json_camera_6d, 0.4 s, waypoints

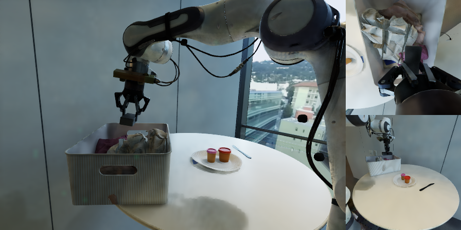R -174 10 688, -18 97 13, -98 -17 -7, 46. Camera 339, 3 -99 -16
{"arm": {"position": [-0.174, 0.010, 0.688], "rotation": [0.048, 0.144, -0.988, -0.983, -0.171, -0.073], "gripper": 0.046}}

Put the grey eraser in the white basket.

{"arm": {"position": [-0.220, 0.051, 0.710], "rotation": [0.070, 0.165, -0.984, -0.985, -0.146, -0.095], "gripper": 0.007}}
